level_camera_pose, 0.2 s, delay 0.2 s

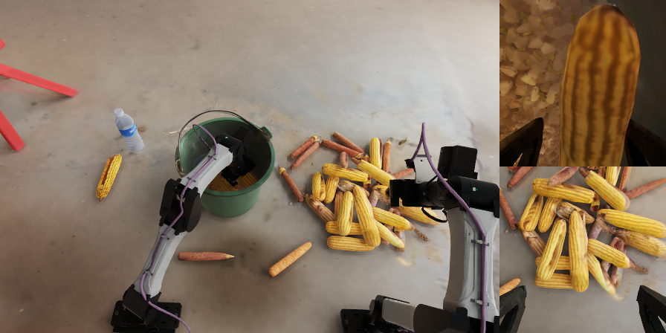R 423 697 384, -1 87 49, 100 1 -1, 90. L -31 948 594, 14 98 15, 71 -21 67, 63. Camera 1004, 0 83 56, 100 0 0
R606674346499587549600501499090 L492737399514598515571479567063

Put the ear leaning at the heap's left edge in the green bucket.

L485716396516596521584475549063
